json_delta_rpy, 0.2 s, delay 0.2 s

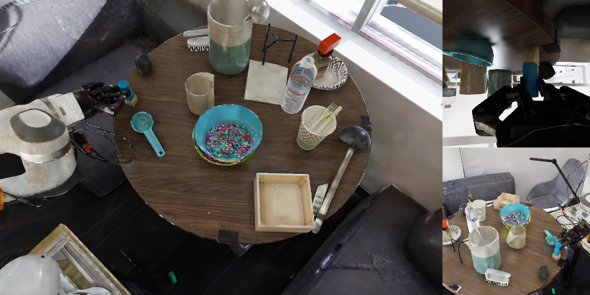R 495 298 69, 90 -3 -43, 2 100 -1, 28. Camera 274 -234 733, 35 27 -90, 63 -78 1

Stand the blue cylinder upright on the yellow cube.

{"arm": {"position": {"x": -0.2, "y": 0.4, "z": -0.2}, "grip": 0.07}}
